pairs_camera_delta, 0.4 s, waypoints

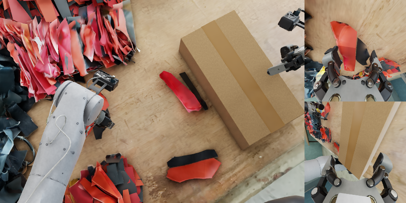R 342 -102 1019, -70 25 67, 55 -42 73, 119. L -163 50 1098, 4 19 98, 87 47 -13, 86. Camera 1119, 0 -26 -97

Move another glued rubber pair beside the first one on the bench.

R: grip=+1 | L: position x=+9 y=-9 z=-22 rotation rx=+0.6 ry=+0.0 rz=-0.1 grip=-21
